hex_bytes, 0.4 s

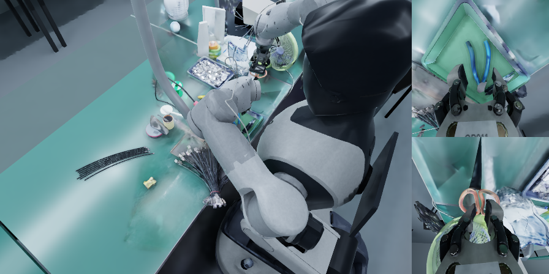R 257 867 993, 0 100 0, -91 0 41, 18. L 131 914 753, -5 94 34, 99 0 16, 58. Camera 950, 0 83 56, 100 1 0

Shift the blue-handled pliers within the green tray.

800800800800800800FFF7D77FB86E80680580289D
